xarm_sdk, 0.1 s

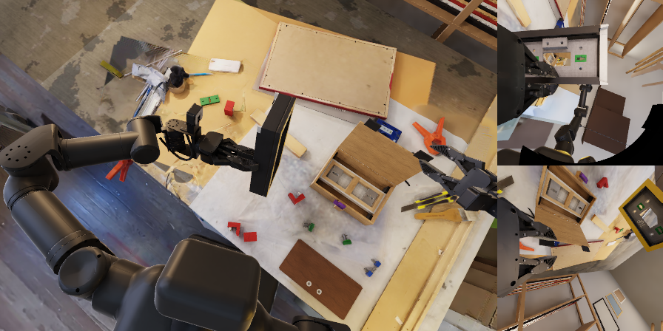R 563 -423 276, 60 58 -55, 71 -7 70, 42. L 369 14 269, 0 -100 8, -93 3 36, 18. Camera 158 -38 957, 27 9 -96, 36 -93 1
right.set_servo_cartesian([562.5, -422.9, 276.1, 128.4, -26.9, 114.3])
right.set_gripper_position(330)
left.set_servo_cartesian([369.4, 13.9, 269.1, 77.9, -68.4, 11.4])
left.set_gripper_position(142)

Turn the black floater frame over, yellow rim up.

right.set_servo_cartesian([544.6, -356.0, 254.4, 129.6, -36.9, 118.7])
right.set_gripper_position(334)
left.set_servo_cartesian([369.6, 13.9, 269.0, 77.9, -68.4, 11.4])
left.set_gripper_position(0)
